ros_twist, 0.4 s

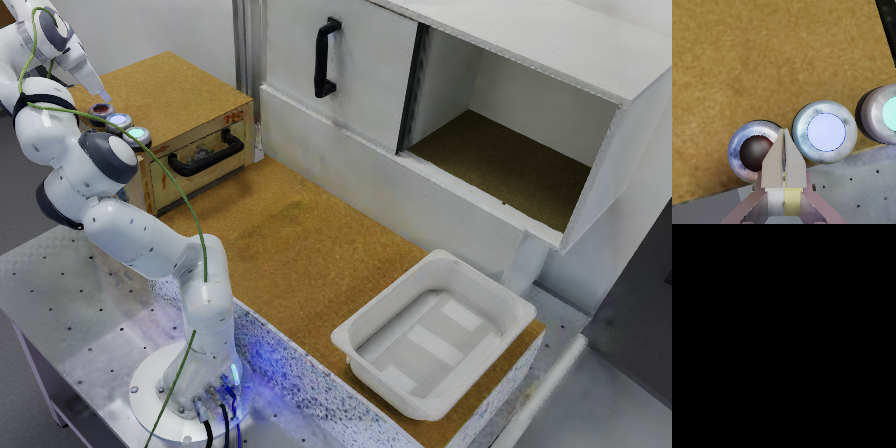R 161 573 300, 41 -11 -90, -26 -96 -1, 0. Camera -560 -814 1181, 58 47 -66, 67 -74 5

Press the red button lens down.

twist: {linear: {x: -0.004, y: 0.062, z: -0.056}, angular: {x: 0.00, y: 0.00, z: 0.00}}
gripper: {position: 0.000}
